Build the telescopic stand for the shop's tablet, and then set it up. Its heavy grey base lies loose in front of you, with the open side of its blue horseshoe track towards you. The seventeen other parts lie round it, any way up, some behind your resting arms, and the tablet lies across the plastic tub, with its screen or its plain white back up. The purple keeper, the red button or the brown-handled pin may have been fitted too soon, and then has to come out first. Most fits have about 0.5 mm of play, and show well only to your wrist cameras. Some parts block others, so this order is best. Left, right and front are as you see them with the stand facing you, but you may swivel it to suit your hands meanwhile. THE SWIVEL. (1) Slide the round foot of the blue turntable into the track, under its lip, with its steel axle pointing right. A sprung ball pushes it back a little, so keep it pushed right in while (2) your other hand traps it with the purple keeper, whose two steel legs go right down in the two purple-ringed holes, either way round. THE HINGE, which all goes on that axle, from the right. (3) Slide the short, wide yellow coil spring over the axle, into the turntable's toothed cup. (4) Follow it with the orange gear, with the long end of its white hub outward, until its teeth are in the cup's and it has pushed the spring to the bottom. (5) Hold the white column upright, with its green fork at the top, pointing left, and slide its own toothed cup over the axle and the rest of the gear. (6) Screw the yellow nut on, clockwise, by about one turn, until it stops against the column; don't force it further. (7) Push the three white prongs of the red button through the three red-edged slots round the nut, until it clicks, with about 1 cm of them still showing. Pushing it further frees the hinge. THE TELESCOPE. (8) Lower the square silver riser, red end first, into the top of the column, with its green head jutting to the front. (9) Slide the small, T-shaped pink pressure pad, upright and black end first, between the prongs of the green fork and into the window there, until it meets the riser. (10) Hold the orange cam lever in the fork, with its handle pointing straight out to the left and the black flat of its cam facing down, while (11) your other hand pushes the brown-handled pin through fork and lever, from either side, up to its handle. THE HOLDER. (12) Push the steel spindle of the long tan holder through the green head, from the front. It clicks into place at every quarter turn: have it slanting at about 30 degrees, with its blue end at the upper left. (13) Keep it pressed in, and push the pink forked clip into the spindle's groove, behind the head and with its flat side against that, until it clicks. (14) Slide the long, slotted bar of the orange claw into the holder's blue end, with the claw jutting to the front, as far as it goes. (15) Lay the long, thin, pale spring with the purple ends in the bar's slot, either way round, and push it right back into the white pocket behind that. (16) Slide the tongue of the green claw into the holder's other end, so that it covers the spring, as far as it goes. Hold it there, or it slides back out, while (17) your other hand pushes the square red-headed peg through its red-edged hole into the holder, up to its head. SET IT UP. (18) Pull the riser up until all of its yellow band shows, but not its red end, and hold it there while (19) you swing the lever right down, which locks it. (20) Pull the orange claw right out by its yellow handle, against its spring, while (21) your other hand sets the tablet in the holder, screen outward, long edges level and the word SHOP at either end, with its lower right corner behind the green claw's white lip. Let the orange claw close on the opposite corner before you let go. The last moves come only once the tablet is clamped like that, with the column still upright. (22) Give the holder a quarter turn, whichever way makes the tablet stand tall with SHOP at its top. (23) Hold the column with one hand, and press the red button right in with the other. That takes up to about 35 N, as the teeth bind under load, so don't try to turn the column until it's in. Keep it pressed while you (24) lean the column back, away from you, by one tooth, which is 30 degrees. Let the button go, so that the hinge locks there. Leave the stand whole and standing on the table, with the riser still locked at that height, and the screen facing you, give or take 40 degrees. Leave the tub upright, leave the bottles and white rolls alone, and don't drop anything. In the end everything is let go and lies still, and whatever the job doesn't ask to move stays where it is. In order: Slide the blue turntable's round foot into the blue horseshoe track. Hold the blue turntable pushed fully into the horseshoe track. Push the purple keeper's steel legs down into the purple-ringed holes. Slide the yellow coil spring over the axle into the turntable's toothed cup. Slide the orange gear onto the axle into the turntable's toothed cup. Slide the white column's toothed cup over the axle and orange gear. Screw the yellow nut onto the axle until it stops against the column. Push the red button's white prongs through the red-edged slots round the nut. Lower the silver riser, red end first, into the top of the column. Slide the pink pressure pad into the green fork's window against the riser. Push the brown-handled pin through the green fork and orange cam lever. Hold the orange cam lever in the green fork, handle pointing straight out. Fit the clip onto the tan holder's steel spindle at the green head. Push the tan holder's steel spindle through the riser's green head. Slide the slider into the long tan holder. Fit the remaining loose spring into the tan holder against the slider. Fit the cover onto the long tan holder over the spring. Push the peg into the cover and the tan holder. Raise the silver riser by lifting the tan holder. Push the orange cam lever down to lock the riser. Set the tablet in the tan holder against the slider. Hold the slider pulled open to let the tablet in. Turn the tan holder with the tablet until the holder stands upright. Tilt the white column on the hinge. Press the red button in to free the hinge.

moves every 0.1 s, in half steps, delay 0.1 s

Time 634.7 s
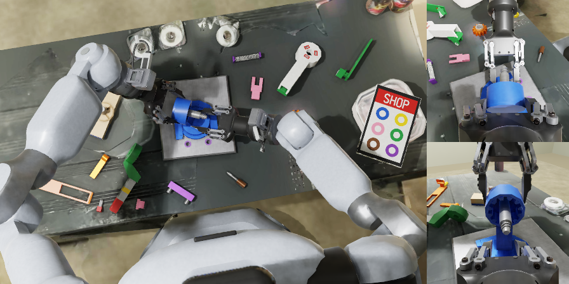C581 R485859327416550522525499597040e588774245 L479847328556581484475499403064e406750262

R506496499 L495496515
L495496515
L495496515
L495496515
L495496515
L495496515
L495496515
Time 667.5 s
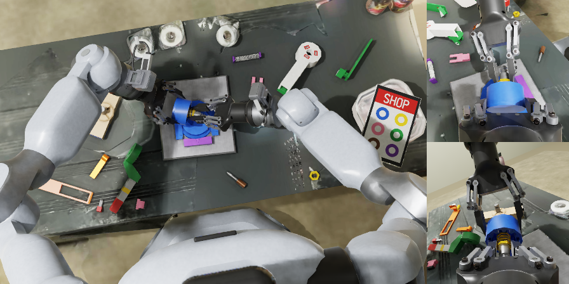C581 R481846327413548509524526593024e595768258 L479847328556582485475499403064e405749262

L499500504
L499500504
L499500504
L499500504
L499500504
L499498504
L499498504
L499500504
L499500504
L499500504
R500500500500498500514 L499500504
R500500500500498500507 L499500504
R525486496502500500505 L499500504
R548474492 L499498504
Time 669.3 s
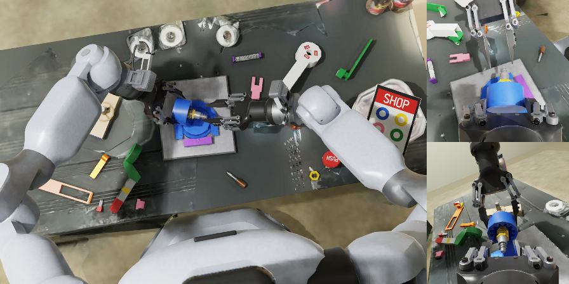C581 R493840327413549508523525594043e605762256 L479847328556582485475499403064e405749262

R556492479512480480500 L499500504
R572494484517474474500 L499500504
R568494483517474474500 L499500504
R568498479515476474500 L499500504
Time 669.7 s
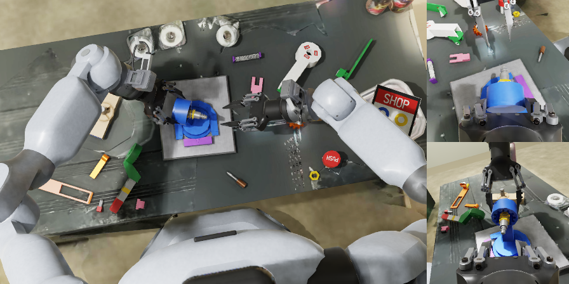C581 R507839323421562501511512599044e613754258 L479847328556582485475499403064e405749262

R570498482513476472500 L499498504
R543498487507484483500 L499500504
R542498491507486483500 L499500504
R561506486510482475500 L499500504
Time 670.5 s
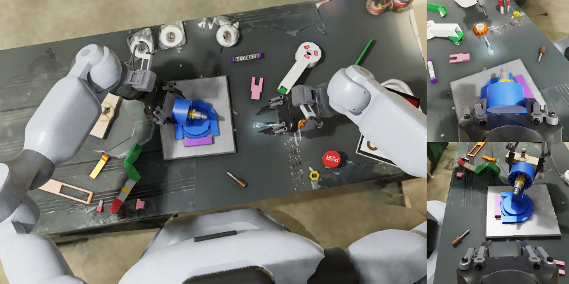C581 R528841319443582494490500599044e622742261 L479847328556582485475499403064e405749262

R547506498505488481500 L499500504
R563514499507482471500 L499500504
R546508504505488481500 L499498504
R539512507505488481500e499498504 L499500504
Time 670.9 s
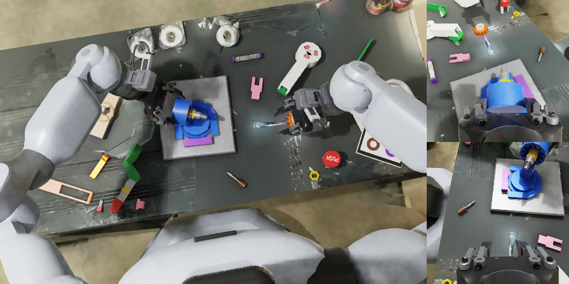C581 R539843319458590493480498598044e624738263 L479847328556582485475499403064e405749262

R559522508507484471500e494500509 L499500504
R557526520510484467500 L499500504
R551530525510484467500 L499500504
R524518514503490480500 L499498504
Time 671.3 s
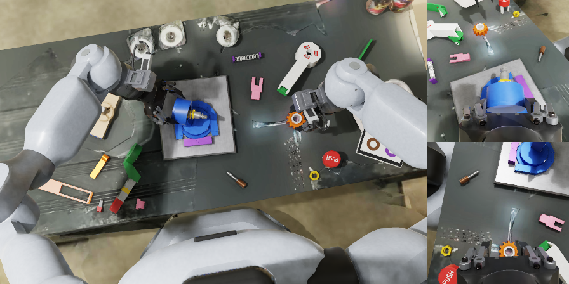C581 R550847322478597495469497595044e622739266 L479847328556582485475499403064e405749262

R519516518503494482500 L499498504
R526520527506492479500 L499500504
R520522524506490479500 L499500504
R514522515504494487500 L499500504
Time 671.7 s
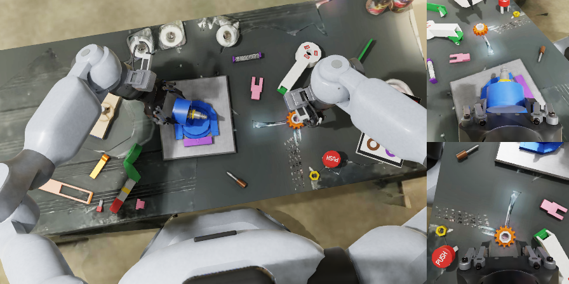C581 R556852328495600499462499592044e618741271 L479847328556582485475499403064e405749262

R505524505501498494500 L499500504
R506522503 L499498504
R506518503501500496500 L499498504
R506516503 L499500504
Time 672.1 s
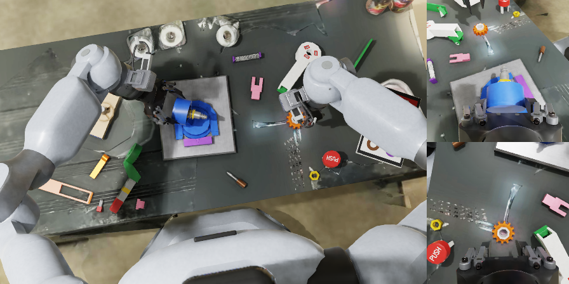C581 R557856329498600499461500592044e615743273 L479847328556582485475499403064e405749262

R502516502 L499500504
R504516503500498498500 L499500504
R506514501 L499500504
R502508500 L499500504
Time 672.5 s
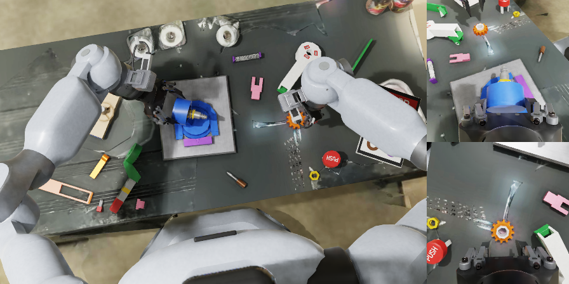C581 R557858329499600499460500592044e614744273 L479847328556582485475499403064e405749262

L499500504
L499500504
L499498504
L499498504
L499500504
L499500504
L499500504
L499500504
L499500504
L499500504
L499500504
L499500504
R496520497 L499498504
R494536497500498498500 L499500504
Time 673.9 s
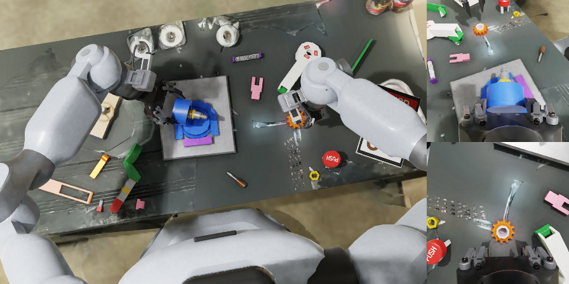C581 R557859330499600500460500592044e613744274 L479847328556582485475499403064e405749262

R493538493 L499500504
R497532493 L499500504
R501526496 L499500504
R503522494 L499498504
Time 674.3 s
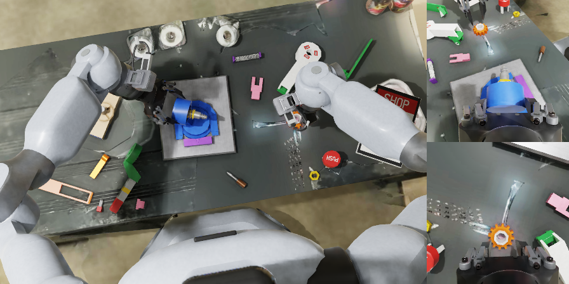C581 R555866329500600500459500591044e610748274 L479847328556582485475499403064e405749262

R501516496 L499500504
R501514496 L499500504
R501514496 L499500504
R503516496 L499500504
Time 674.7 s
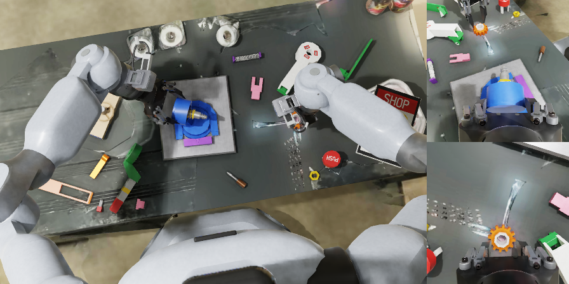C581 R555869329500600500459500591044e609749274 L479847328556582485475499403064e405749262

R503518496 L499500504
R503512496 L499498504
R501506496500500500460 L499500504
R500502498500500500460 L499500504
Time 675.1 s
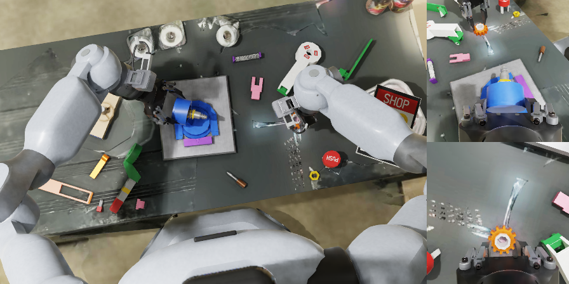C581 R556871329500600500459500591033e608750274 L479847328556582485475499403064e405749262

R501502496500500500467 L499500504
R501502496500500500473 L499500504
R501502496500500500473 L499498504
R501502496500500500473 L499498504
L499500504
L499500504
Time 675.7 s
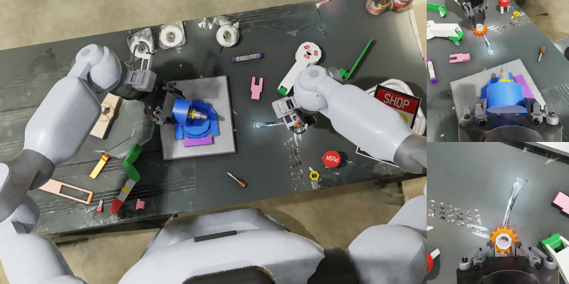C581 R555871329500600501459500591028e609749274 L479847328556582485475499403064e405749262

L499500504
L499500504
L499500504
L499498504
L499500504
L499500504
L499500504
L499500504
L499498504
L499500504
L499500504
R500472498 L499500504
R501442496 L499500504
R499412504 L499500504
R496398510 L499500504
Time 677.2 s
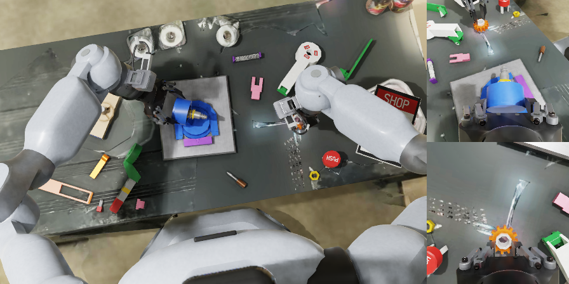C581 R556862327501600499459501591028e612746274 L479847328556582485475499403064e405749262

R494404509 L499500504
R495414507 L499498504
R495450505 L499500504
R497480506 L499500504
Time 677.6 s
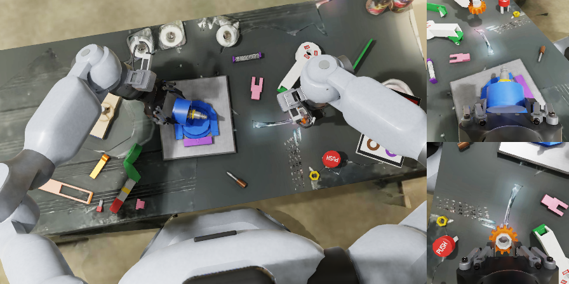C581 R556848328500600500459500591028e617740274 L479847328556582485475499403064e405749262

R500496502 L499500504
L499500504
L499498504
L499500504
L499500504
L499500504
L499500504
L499500504
L499500504
L499500504
L499500504
R495502495498502502490e498502500 L499500504
R483508481493502507490e497508495 L499498504
R464514461485504516490e496516489 L499500504
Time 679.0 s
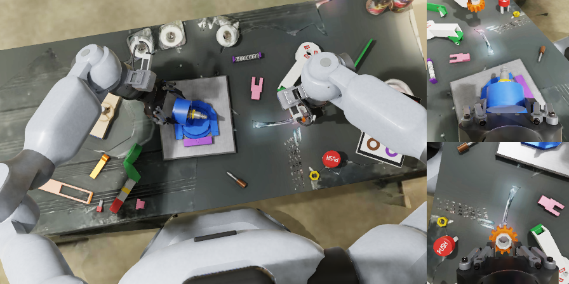C581 R555847328498600498460501592028e617740273 L479847328556582485475499403064e405749262

R445520442478508525490e493526485 L499500504
R429518431473510530490e490532478 L499500504
R415514425469514537490e487538471 L499500504
R404504423466518545490e486540465 L499500504
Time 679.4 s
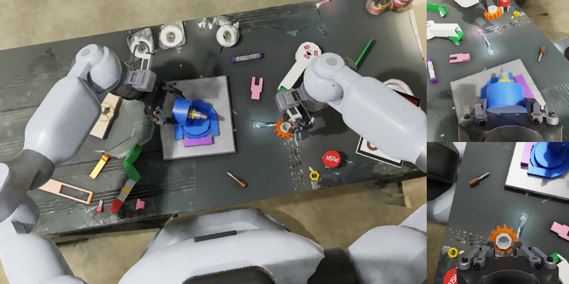C581 R540849314475595480465510593027e616745269 L479847328556582485475499403064e405749262

R401492428467522549490e487542459 L499500504
R397476440469526553490e486544453 L499500504
R400464455468530555490e482544448 L499498504
R411452477470534558490e481542444 L499500504
